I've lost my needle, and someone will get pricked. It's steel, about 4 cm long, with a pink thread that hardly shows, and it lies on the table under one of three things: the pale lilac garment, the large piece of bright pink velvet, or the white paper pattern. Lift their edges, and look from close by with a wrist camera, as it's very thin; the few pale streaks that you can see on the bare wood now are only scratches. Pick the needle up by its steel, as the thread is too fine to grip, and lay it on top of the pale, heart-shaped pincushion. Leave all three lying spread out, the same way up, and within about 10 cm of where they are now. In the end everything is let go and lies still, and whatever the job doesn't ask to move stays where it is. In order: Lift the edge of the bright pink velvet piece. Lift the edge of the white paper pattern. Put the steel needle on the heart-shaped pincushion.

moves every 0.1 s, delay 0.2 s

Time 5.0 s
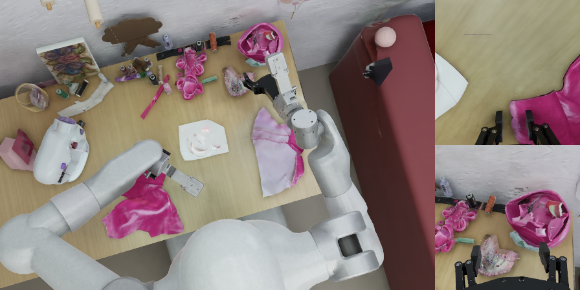C584 R525824339463559572589502545071e587815228 L454869278500600500448500415026e398771234

L500503500499500500483
L500503500500500500489
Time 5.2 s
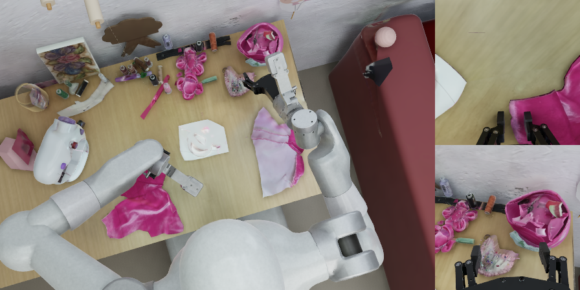C584 R525824339463559572589502545071e587815228 L454869278500600500447500415015e398771234

L501503499500500500489e501494505
L500502499500500499492e500493504
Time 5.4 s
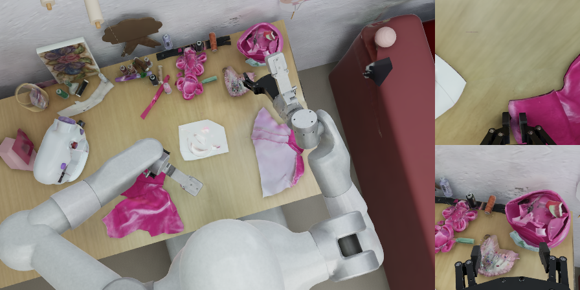C584 R525824339463559572589502545071e587815228 L454870279500600500448500415009e398771235

L500500499500500500492
L500500499500500500492
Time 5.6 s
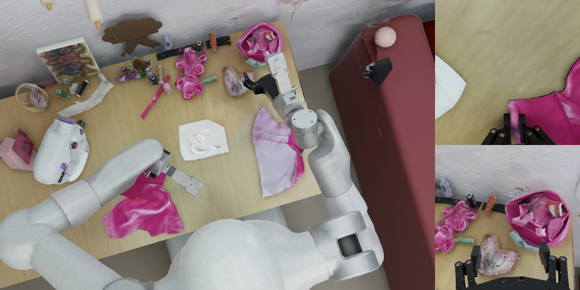C584 R525824339463559572589502545071e587815228 L454870279500600500448500415009e398770235

hold
hold
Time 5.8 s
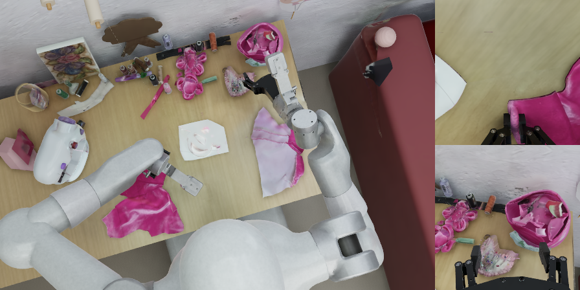C584 R525824339463559572589502545071e587815228 L454870279500600500448500415009e398769235

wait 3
L497487498502500492492
L494474497504500484492
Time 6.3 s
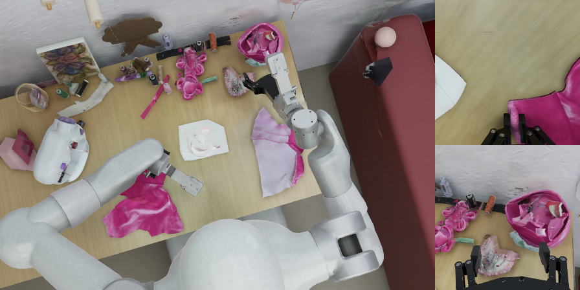C584 R525824339463559572589502545071e587815228 L454870279500600500448500415009e397769234

L477477497504499485492
L468485495504499488492
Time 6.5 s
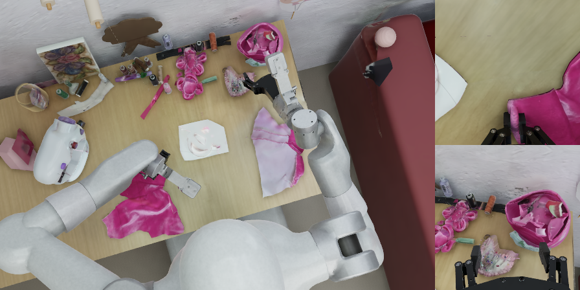C584 R525824339463559572589502545071e587815228 L453864277515599503447510416009e392766226

L466489493503498490492
L476492495502498494492
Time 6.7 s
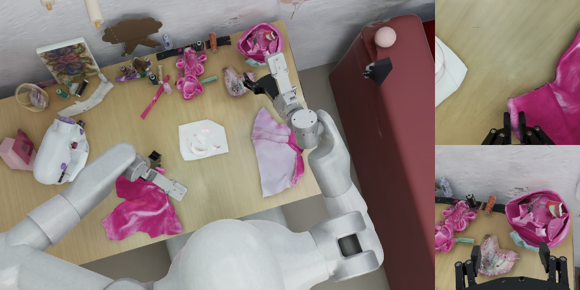C584 R525824339463559572589502545071e587815228 L448862276521598505448516416009e388764219

L473480496503499490492
L467464494505499484492
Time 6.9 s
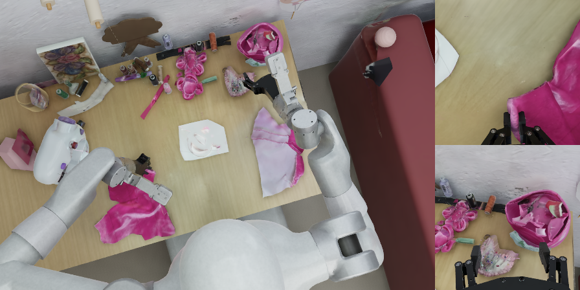C584 R525824339463559572589502545071e587815228 L443859274529595506450521416009e385761211

L470475498504497491492
L487493502
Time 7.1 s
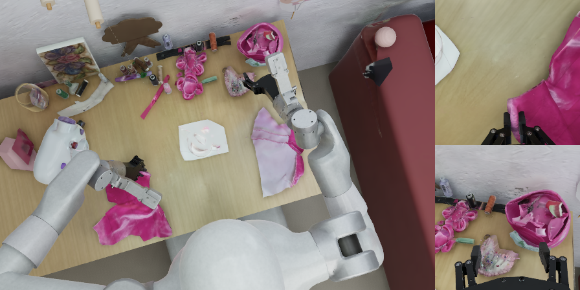C584 R525824339463559572589502545071e587815228 L437853272539592509453529417009e383757203

L499499502
L498499502
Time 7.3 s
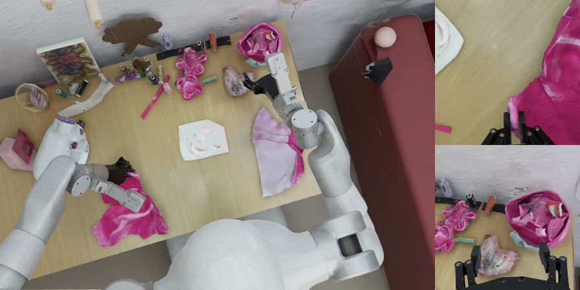C584 R525824339463559572589502545071e587815228 L435852272540591510454530416009e383756200

L499499502
L498499502
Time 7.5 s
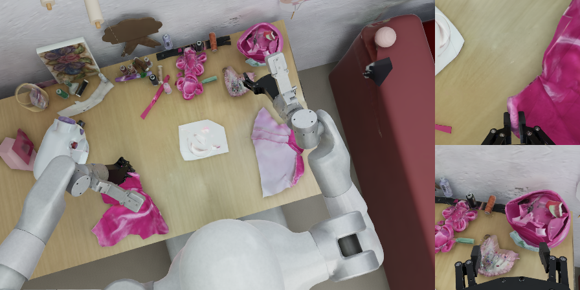C584 R525824339463559572589502545071e587815228 L435852273540591510454530417009e383756200

L499500502
L499500501
hold
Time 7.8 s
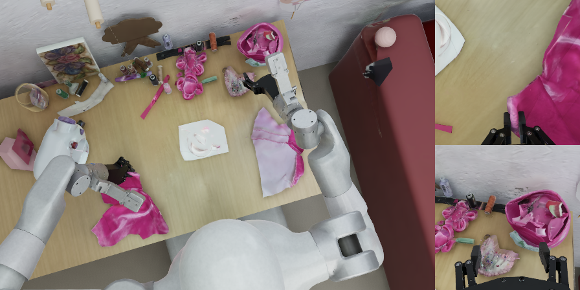C584 R525824339463559572589502545071e587815228 L435852273540591511454530417009e383756200

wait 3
L507513502498500507492
L514526504497500513492
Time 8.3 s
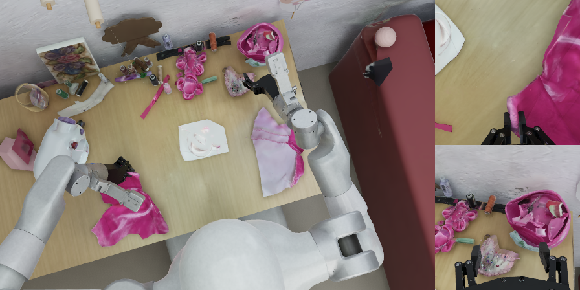C584 R525824339463559572589502545071e587815228 L435852273540591511454530417009e383757201

L520523500496502510492
L513524498495502512492
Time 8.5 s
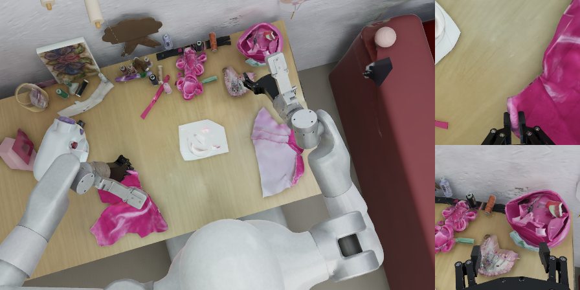C584 R525824339463559572589502545071e587815228 L436857275530595510452524415009e384758205

L508526499495501515492
L508519498497501509492
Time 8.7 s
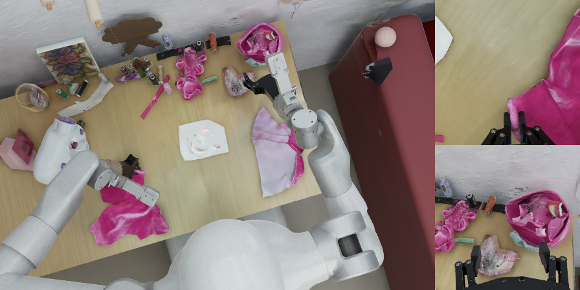C584 R525824339463559572589502545071e587815228 L438861275521597507450517415009e386761212

L505515497496501510492
L500516498495500516492
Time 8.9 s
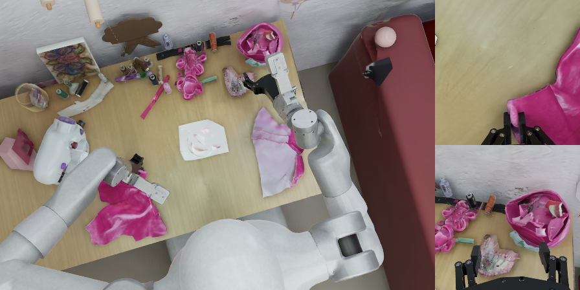C584 R525824339463559572589502545071e587815228 L439866275511599504449509415009e388764218

L505508499497501510516
L504501498499501502516
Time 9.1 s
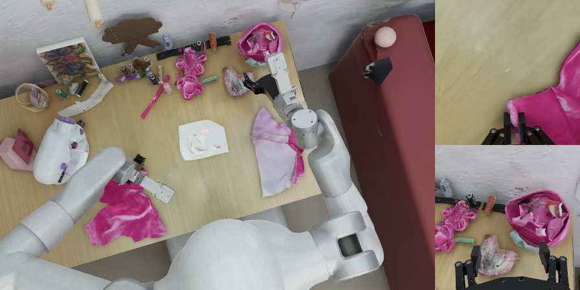C584 R525824339463559572589502545071e587815228 L439869275502600501448502414009e390765222

L500497498499500500514
L500495498
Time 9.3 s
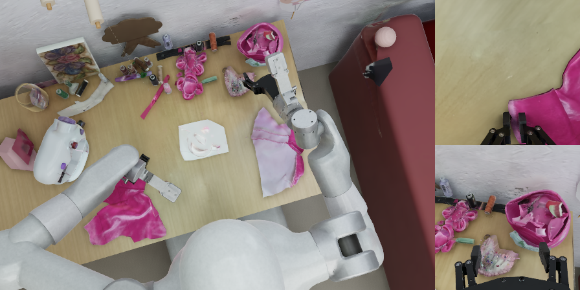C584 R525824339463559572589502545071e587815228 L440869275500600501448501415022e391765225

L501485499
L501477498
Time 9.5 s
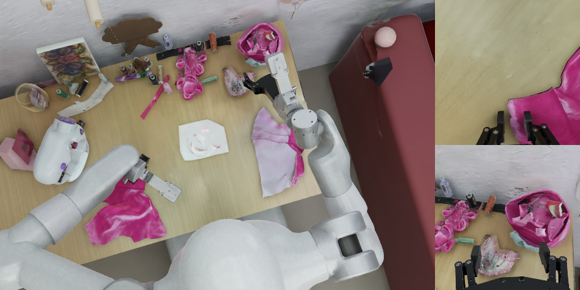C584 R525824339463559572589502545071e587815228 L440868275500600500448500415024e391765225

L500484500e497487500
L500495500e499492502
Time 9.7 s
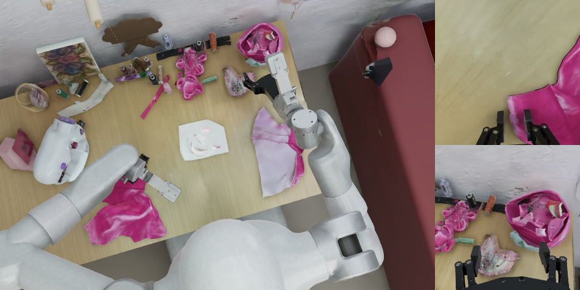C584 R525824339463559572589502545071e587815228 L440863274500600500448500415024e390763225

hold
L502500498
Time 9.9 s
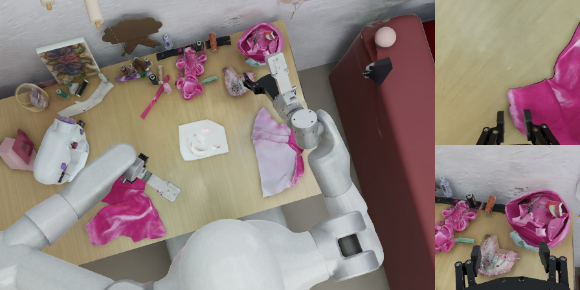C584 R525824339463559572589502545071e587815228 L439862275500600500448500415024e390761224

L502500498
L502501498
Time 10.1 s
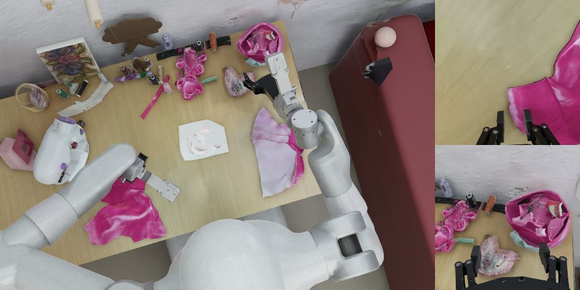C584 R525824339463559572589502545071e587815228 L440862275500600500448500415024e390761225

hold
hold
hold
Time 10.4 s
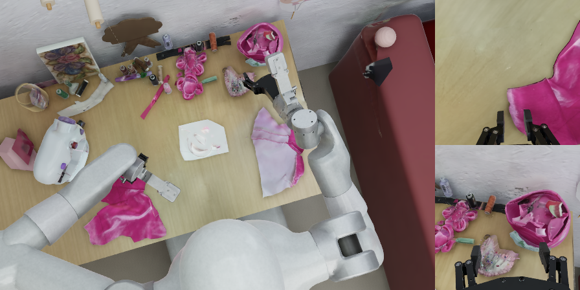C584 R525825338463561571589501545071e587815229 L440862274500600500448500415024e389761224

R497506494494498496500 L494487497
R494512487487496492500 L487474494
R493504493492497495500 L487478498
R499507493491497491500e533477542 L488477498
